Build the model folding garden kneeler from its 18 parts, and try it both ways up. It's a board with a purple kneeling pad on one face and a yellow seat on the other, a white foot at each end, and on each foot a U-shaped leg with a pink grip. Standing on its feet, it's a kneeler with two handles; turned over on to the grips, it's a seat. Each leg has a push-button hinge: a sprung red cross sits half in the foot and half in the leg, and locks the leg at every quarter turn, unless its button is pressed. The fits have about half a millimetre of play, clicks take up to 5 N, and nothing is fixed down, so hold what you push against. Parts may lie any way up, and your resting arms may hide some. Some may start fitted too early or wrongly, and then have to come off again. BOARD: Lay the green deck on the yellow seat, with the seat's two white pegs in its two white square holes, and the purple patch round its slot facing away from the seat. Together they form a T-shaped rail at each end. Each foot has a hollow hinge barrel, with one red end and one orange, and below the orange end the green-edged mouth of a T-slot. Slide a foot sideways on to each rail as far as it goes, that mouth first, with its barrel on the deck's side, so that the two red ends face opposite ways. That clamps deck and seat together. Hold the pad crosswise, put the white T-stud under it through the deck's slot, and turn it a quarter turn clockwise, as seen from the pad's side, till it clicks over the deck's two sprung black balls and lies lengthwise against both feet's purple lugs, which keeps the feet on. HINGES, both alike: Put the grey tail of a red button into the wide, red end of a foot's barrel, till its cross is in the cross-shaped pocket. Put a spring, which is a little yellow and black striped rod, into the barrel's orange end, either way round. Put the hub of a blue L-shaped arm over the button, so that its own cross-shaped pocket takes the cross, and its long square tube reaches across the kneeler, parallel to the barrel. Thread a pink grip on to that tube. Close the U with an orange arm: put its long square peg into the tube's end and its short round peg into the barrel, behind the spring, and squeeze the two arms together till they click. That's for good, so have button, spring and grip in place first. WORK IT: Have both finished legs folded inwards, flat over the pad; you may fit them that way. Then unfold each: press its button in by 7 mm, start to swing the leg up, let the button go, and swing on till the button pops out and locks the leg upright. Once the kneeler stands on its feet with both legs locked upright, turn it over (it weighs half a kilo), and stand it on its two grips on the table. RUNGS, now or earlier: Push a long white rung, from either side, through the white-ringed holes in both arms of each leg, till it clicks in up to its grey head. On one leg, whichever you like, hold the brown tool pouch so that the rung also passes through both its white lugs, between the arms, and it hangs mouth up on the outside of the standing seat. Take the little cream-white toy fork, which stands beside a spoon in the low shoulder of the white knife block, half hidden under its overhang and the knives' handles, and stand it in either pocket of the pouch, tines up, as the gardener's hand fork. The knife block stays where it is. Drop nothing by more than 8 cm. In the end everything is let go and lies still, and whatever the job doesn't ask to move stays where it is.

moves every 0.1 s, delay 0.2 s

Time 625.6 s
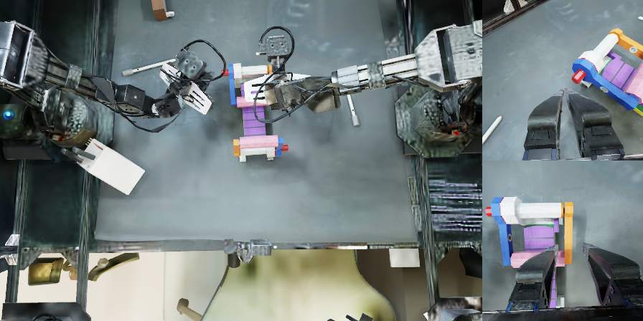C579 R517741345497590544600499510033 L479744354555556561574501433000

R500508504
R500508503
R500507503
R500506503
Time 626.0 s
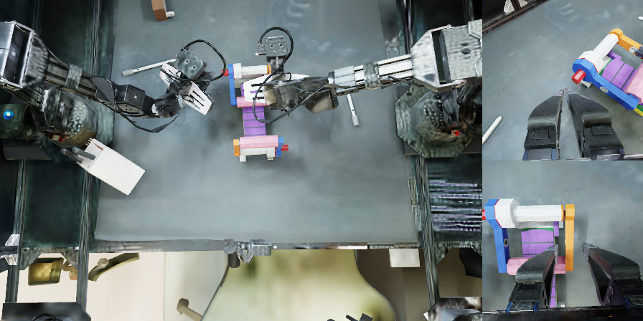C579 R517744346497589545600499509033 L479744354555556561574501433000

R501507504
R501505503
R501504502
R501503501
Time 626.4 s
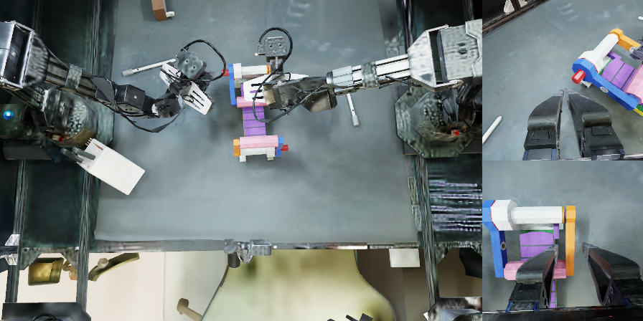C579 R516746347497589545600499509033 L479744354555556561574501433000

hold
R501502500500501500467
R501502500500501500467
R500501500500500500480
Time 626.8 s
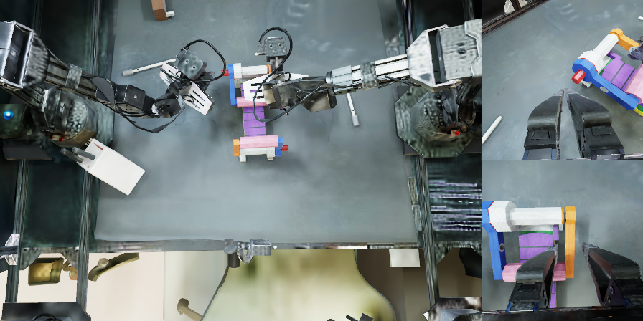C579 R517746348497589545600499509027 L479744354555556561574501433000

R500500500500500500490
R501501499500500500490
R500500499500500500490
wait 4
L501501500
R500500500499500500490 L503500500
R500499500497500500490 L505501499
R500498499496500500490 L506501499
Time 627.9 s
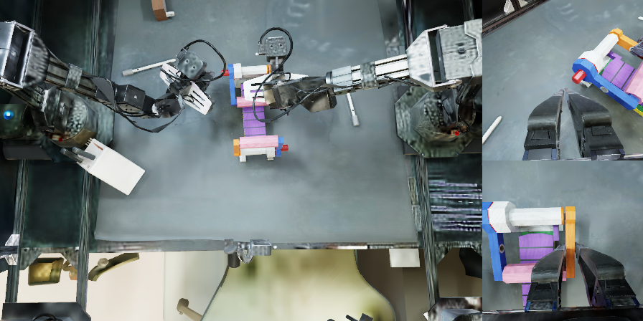C579 R517746348497589545600499509011 L479744354555556561574501433000

R500498500496500500490 L506501500501500500500
R500498499496500500490 L507500499
R499498499 L508501499
R499498499 L508500499
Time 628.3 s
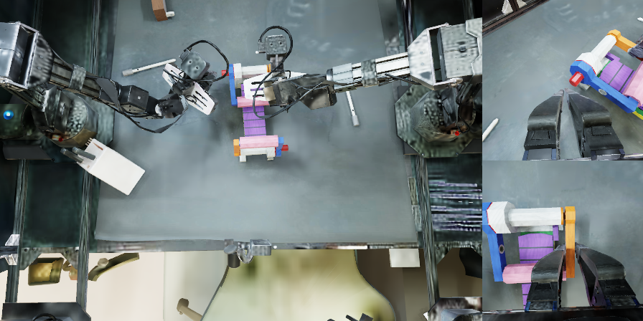C579 R517746348497590543600499509011 L480745354555556562574501433000

R499498499 L508500500
R499498499 L507500500
R499498499 L506500500
R499498499 L507500499
